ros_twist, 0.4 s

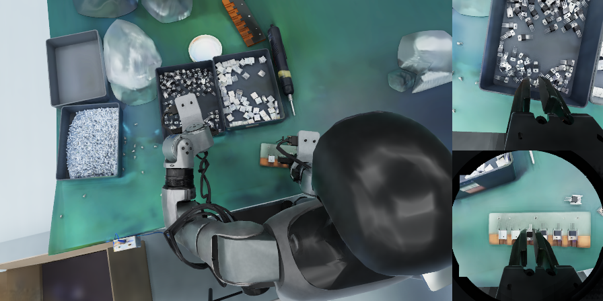R 184 -44 23, 52 -4 -85, -28 -95 -12, 9. L 313 195 31, 49 7 -87, 12 -99 -1, 14. Camera 38 160 756, 26 -5 -96, -19 -98 0

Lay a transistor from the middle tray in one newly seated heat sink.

right_twist: {linear: {x: 0.000, y: 0.000, z: 0.000}, angular: {x: 0.00, y: 0.00, z: -0.02}}
right_gripper: {position: 0.021}
left_twist: {linear: {x: 0.000, y: 0.000, z: 0.000}, angular: {x: 0.00, y: 0.00, z: 0.00}}
left_gripper: {position: 0.014}
